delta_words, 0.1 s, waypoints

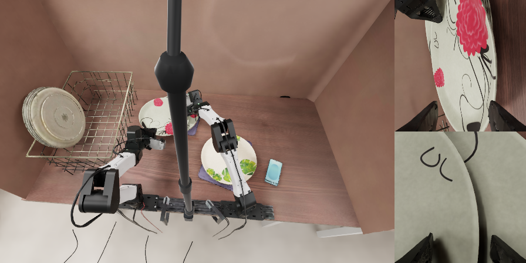R -52 926 757, -42 74 52, 85 14 50, 44. L -208 847 535, 29 52 80, -18 85 -49, 43. Camera 964, 2 84 54, 100 -2 0

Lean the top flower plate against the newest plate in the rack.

R right 33 up 51 near 10 tipaway 2 ccw 1 tipleft 2 L right 1 down 32 tipnear 2 tipright 1 close 1
